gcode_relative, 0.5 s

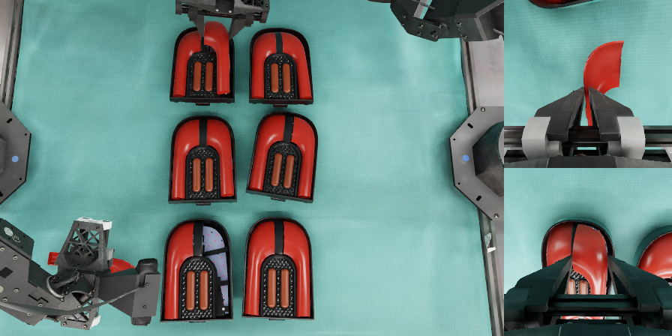R 233 46 63, -9 17 -98, 0 -99 -17, 43. L -172 217 52, 25 -4 -97, -96 12 -25, 4. Camera -192 -10 791, 23 -1 -97, 1 -100 1

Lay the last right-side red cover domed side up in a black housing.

T1 G91 G1 X-3.5 Y-4.2 Z-2.3 A10.8 B1.1 C-1.4 S0.0
T2 G91 G1 X0.0 Y0.0 Z0.0 A0.0 B0.0 C0.0 S0.0
